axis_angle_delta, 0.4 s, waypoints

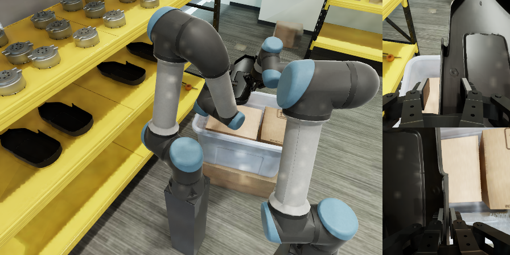R 544 186 143, 22 20 -96, 14 -98 -17, 6. L 528 318 145, 79 10 -60, 14 -99 1, 38. Camera -500 -37 952, 60 32 -73, 47 -88 0

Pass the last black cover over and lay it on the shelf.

right position: 0.0 0.0 0.0; gripper: 0.0
left position: 0.3 0.1 0.0; rotation: 0.24 -0.57 0.79 0.2; gripper: 3.8
